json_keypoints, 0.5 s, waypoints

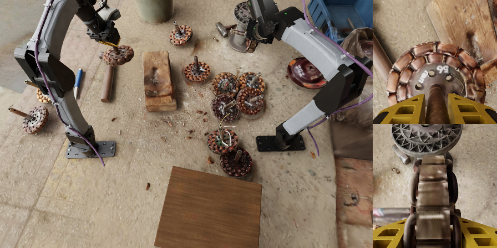R 372 -286 258, 69 -16 -70, -29 -96 -6, 34. L 345 268 250, 11 -28 -95, -35 -91 22, 17. Camera -283 12 844, 42 -2 -91, -4 -100 0
{"right": {"points": [288.2, -266.1, 342.5, 379.2, -260.1, 260.0, 363.8, -311.5, 256.8]}, "left": {"points": [331.4, 301.7, 364.6, 338.7, 251.6, 254.3, 351.4, 285.0, 246.0]}}

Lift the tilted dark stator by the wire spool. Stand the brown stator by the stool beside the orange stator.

{"right": {"points": [238.4, -159.8, 400.0, 329.2, -145.5, 322.3, 323.0, -162.8, 314.5]}, "left": {"points": [387.9, 446.9, 360.2, 425.3, 386.8, 262.8, 433.9, 404.0, 257.5]}}
